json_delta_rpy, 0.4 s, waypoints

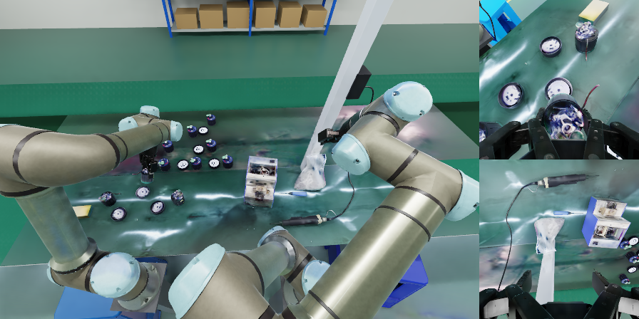R 378 -366 424, 49 1 -87, -1 100 1, 87. L 456 396 90, -44 19 -88, 66 73 -17, 56. Camera -120 -63 926, 63 2 -77, 4 -100 1

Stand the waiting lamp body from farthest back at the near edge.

{"left": {"position": {"x": -65.1, "y": -121.6, "z": 44.3}, "rotation": {"roll": 4.2, "pitch": -13.8, "yaw": 8.7}, "grip": 0.46}}
